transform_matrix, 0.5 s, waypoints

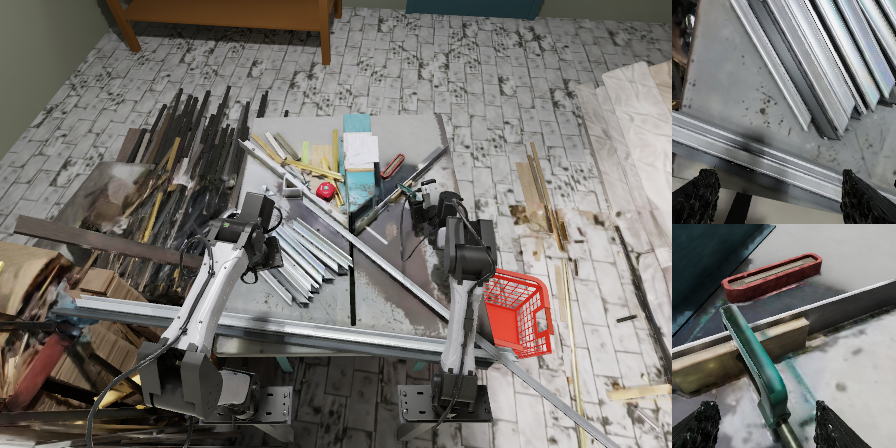R 602 -240 50, 87 29 -39, 31 -95 -1, 47. L 282 192 239, 30 6 -95, 22 -98 1, 60. Camera -145 0 1046, 55 2 -83, 0 -100 -2
right matrix: 0.377 0.310 0.873 0.602 0.117 -0.951 0.287 -0.240 0.919 -0.006 -0.394 0.050; gripper: 0.047
left matrix: 0.929 0.220 0.299 0.282 0.211 -0.975 0.062 0.192 0.305 0.005 -0.952 0.239; gripper: 0.060

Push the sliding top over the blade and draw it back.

right matrix: 0.347 0.303 0.888 0.624 0.107 -0.953 0.283 -0.233 0.932 -0.004 -0.363 0.045; gripper: 0.046
left matrix: 0.930 0.182 0.320 0.270 0.170 -0.983 0.065 0.214 0.326 -0.005 -0.945 0.250
